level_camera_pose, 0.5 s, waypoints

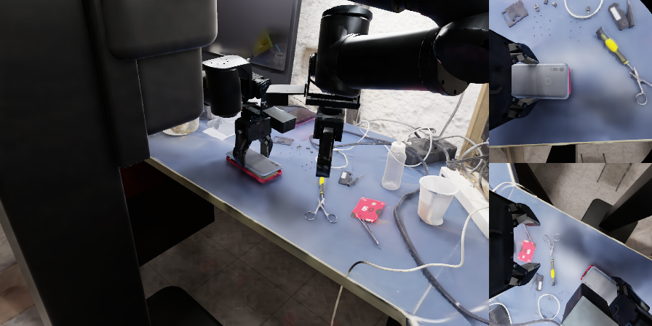R 168 395 665, 0 100 0, 25 0 97, 80. L 23 491 855, 1 100 -1, -78 0 -63, 74. Camera 516, 0 51 86, 100 0 0
R542599416500600500525500597080 L506623464501600499422500437074

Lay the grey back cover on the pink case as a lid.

R542599416500600500525500597079 L506625464501600499422500437069
